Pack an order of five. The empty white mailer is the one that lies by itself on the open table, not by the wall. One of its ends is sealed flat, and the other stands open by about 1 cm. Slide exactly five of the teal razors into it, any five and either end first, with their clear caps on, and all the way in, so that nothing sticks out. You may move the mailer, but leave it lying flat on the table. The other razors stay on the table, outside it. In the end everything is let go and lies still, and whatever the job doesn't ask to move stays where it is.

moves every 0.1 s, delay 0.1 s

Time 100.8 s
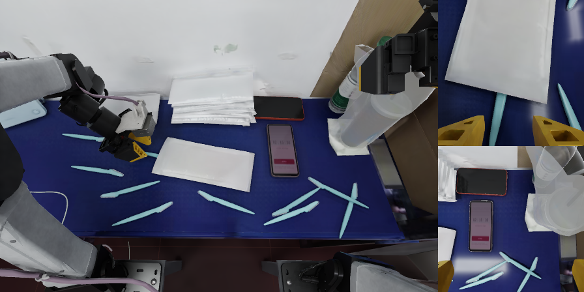C563 R569559313499588548600500501094 L454620316557581487504481402036

L498490508459434511500
L497490508457431511500
L497490509456429512500
L483490510466445506500
L468489511477460500500
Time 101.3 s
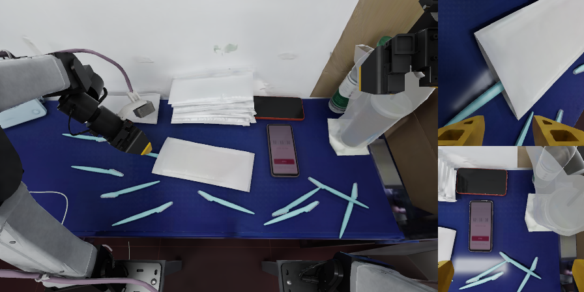C563 R569559313499588548600500501094 L453620316555582486569445453036

L469491513489476498500
L471498513493484495500
L475501512494488493500
L476502512495489493500
L482501511498492495500
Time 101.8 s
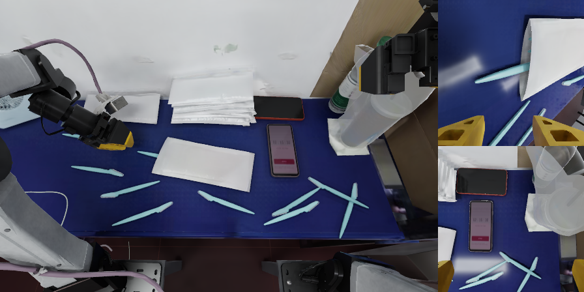C563 R569559313499588548600500501094 L440618317561578489577438488036

L494504511501496496500
L502507511502498496500
L504510511502498496500
L504511510501498496500
L504509507500498496500
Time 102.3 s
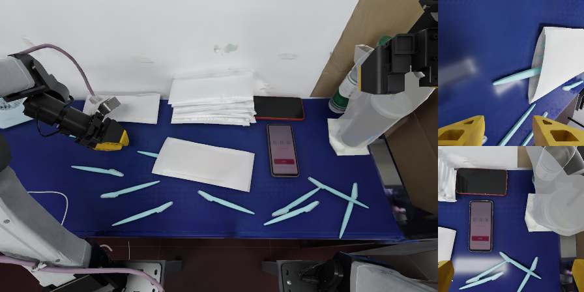C563 R569559313499588548600500501094 L438621319564576491576435492036

L504509505500498497500
L505510505500498497500
L505509503499498497500
L506509503498498497500
L506509503498499497500
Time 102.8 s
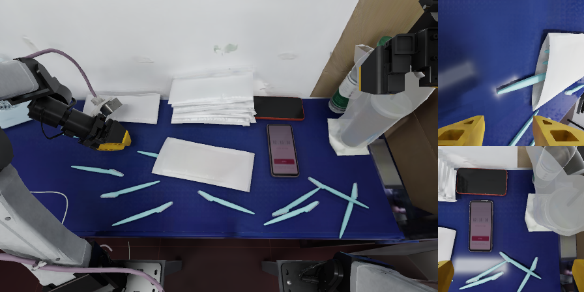C563 R569559313499588548600500501094 L438623320566575493575434492036

L506508503498499497500
L506506502499499497500
L505505503
L505504503
L504504503
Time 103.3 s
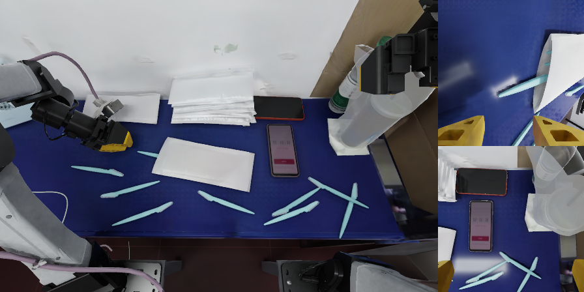C563 R569559313499588548600500501094 L438624320567574493574433492036

L504504503
L504504503
L504504503
L504504503
L504503502
L502502501
hold
